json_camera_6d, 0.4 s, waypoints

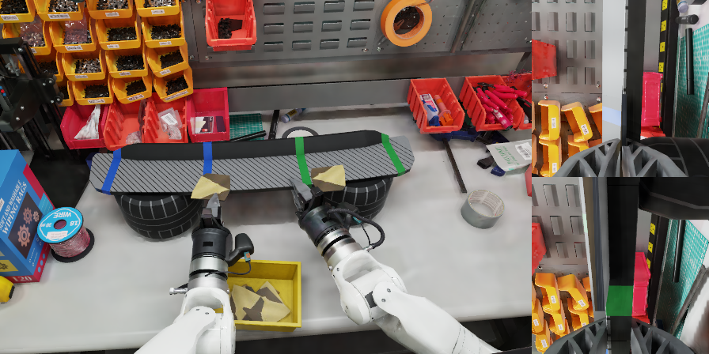R 54 20 914, -45 -68 59, 0 65 76, 13. L -111 43 884, -2 -77 64, 2 64 77, 0. Camera 849, 0 -66 -76
{"right": {"position": [0.054, 0.020, 0.914], "rotation": [0.893, -0.342, 0.292, 0.003, 0.654, 0.757], "gripper": 0.013}, "left": {"position": [-0.111, 0.043, 0.884], "rotation": [1.000, -0.029, -0.006, 0.024, 0.638, 0.770], "gripper": 0.000}}

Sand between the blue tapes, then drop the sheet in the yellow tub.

{"right": {"position": [0.055, 0.020, 0.913], "rotation": [0.893, -0.342, 0.292, 0.003, 0.654, 0.757], "gripper": 0.030}, "left": {"position": [-0.100, 0.057, 0.849], "rotation": [0.996, 0.070, -0.048, -0.012, 0.672, 0.740], "gripper": 0.000}}
